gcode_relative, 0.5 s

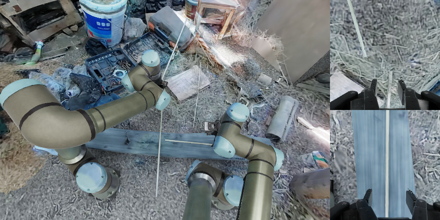R 237 -240 143, 0 5 -100, 100 0 0, 59. L 522 84 158, 20 -3 -98, 20 98 1, 37. Camera -93 -7 1045, 47 3 -88, 8 -100 1

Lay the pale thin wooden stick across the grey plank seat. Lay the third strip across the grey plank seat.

T1 G91 G1 X0.2 Y0.5 Z0.8 A0.0 B0.1 C0.2 S59.5
T2 G91 G1 X115.8 Y-16.6 Z-21.5 A-0.6 B-2.7 C-3.6 S37.2
